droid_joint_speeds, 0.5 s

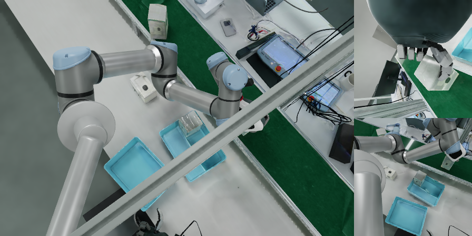R joints -3 -84 119 -184 -117 91, -25 -11 135, 31 95 3, -95 30 7, 96, tips 39 54 200, 47 167 207, 32 113 125, 3 132 142, -23 143 118. L joints -56 -159 -101 64 148 184, 609 109 368, 49 8 -87, 12 -99 -3, 72, tips -26 73 201, -31 159 207, -19 114 125, -3 124 104, 16 127 84. Camera 152 3 1516, 14 23 -96, 86 -51 0

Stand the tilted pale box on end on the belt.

[0.00, 0.00, 0.00, 0.00, 0.00, 0.00, 0.00, 0.000, 0.000, 0.000, 0.000, 0.000, 0.000, 0.000, 0.000, 0.000, 0.000, 0.000, 0.000, 0.000, 0.000, 0.000, 0.01, 0.01, -0.01, 0.00, -0.01, 0.00, 0.44, 0.000, 0.000, 0.000, 0.000, 0.000, 0.000, 0.000, 0.000, 0.000, 0.000, 0.000, 0.000, 0.000, 0.000, 0.000]
